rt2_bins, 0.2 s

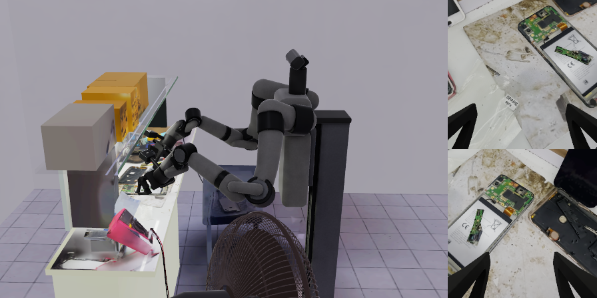R 579 -118 82, 57 43 -70, 60 -80 0, 59. L 559 91 71, 57 -44 -70, -61 -79 0, 83. Base. Camera 269 1701 810, 1 -94 -34, -100 -1 0

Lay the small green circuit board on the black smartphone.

0 127 129 129 129 128 129 84 128 128 128 128 128 128 15 128 128 128
